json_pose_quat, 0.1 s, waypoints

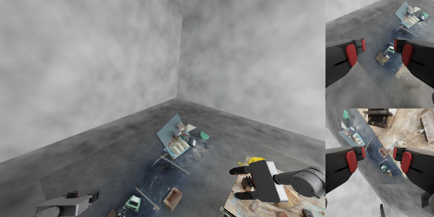R 737 -481 62, 56 18 -81, -82 -2 -58, 106. L 702 437 -8, 74 4 -67, 2 -100 -3, 106. Base. Camera 121 1 824, 92 -2 -40, 0 -100 3
{"right": {"position": [0.737, -0.481, 0.062], "rotation": [0.272, -0.698, 0.645, -0.152], "gripper": 0.106}, "left": {"position": [0.702, 0.437, -0.008], "rotation": [0.020, -0.915, -0.004, -0.403], "gripper": 0.106}, "base": [0.000, 0.000, 0.000]}

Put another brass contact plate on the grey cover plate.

{"right": {"position": [0.737, -0.479, 0.058], "rotation": [0.271, -0.696, 0.647, -0.150]}, "left": {"rotation": [0.019, -0.915, -0.004, -0.404]}}
